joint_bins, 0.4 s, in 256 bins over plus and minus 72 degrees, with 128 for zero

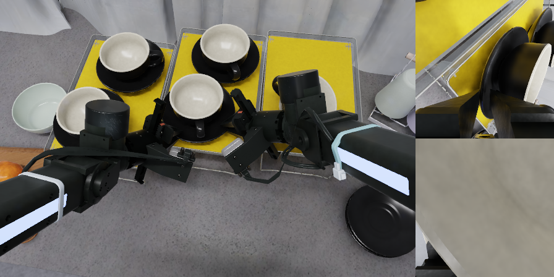R joints 14 121 72 -1 -35 -119, 460 -44 162, 36 68 -64, -41 -49 -76, 12. L joints -13 109 58 11 22 102, 443 60 164, 54 -56 -63, 54 -35 77, 13. Camera 149 -9 752, 43 1 -90, -2 -100 -2

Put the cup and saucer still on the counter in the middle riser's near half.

126 122 125 122 129 126 36 129 124 126 123 128 129 36
